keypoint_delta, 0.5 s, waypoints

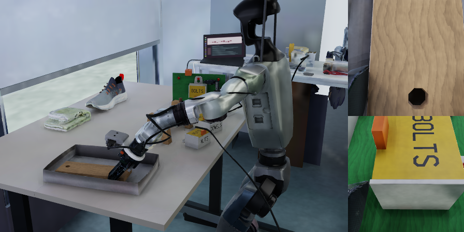R 140 474 1704, -78 2 63, -2 -100 0, 74. L -170 527 1013, -61 78 14, 23 0 97, 68. Camera 549, 0 33 94, 100 0 0

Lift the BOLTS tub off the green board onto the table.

R500501501501496499500505500 L501507502491500465508501533
